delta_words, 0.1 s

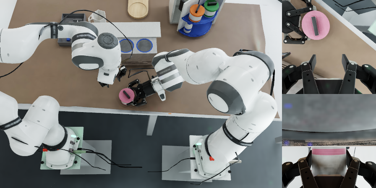R -68 1076 406, -88 41 -26, 28 -1 -96, 71. L -127 959 444, -6 100 0, -85 -5 -53, 61. Camera 1094, 1 93 37, 100 -1 0

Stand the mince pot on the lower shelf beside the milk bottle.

R right 2 up 24 tipaway 0 close 40 L left 70 up 32 away 34 ccw 1 tipright 3 close 1
